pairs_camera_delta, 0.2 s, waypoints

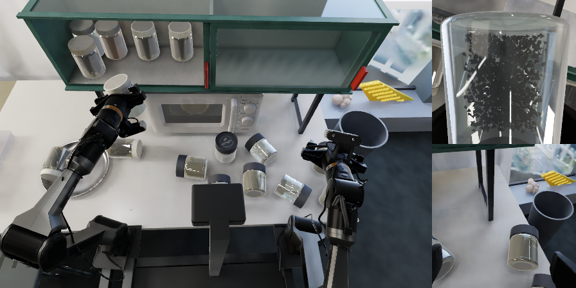R 329 15 737, 25 -40 88, 95 27 -14, 98. L -281 -156 777, -4 -61 79, -96 25 14, 78. Camera 918, 2 -54 -84

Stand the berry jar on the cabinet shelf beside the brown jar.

R: position x=+0 y=+0 z=+0 rotation rx=+0.0 ry=+0.0 rz=-0.1 grip=+1 | L: position x=+1 y=-10 z=-11 rotation rx=+2.3 ry=+0.2 rz=+0.2 grip=-40
